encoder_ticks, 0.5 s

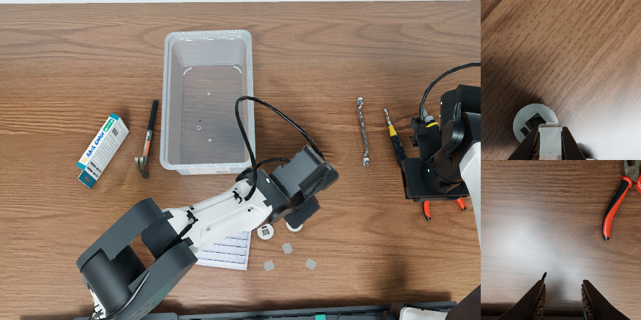R joints -9 86 68 -73 0 -12, 245 -290 142, -1 1 -100, 4 -100 -1, 26. L joints -54 111 65 -21 3 0, 261 -89 39, 22 -35 -91, -79 -61 4, 15. Camera 24 4 926, 34 3 -94, 0 -100 -3
1948,3030,2818,1222,2050,1916,26,1429,3315,2792,1812,2079,2049,15

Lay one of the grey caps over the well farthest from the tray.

1948,3030,2818,1222,2050,1916,25,1440,3312,2791,1816,2065,2063,12
